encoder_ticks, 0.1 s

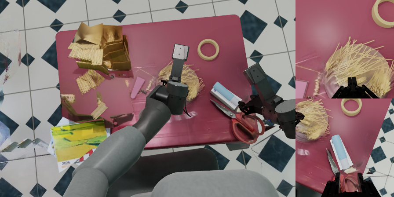R joints -25 40 -5 -111 25 52 6, 316 -286 125, 40 15 -90, 35 -94 0, 37. L joints -28 -9 61 -46 -57 36 35, 432 -74 28, 39 -15 -91, -34 -94 1, 0. Camera 104 65 1286, 22 -3 -97, -14 -99 0
1767,2501,1986,789,2329,2642,2120,37,1725,1951,2744,1528,1403,2453,2449,0

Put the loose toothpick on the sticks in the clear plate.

1767,2501,1986,789,2329,2642,2120,38,1709,1947,2773,1554,1386,2436,2444,0
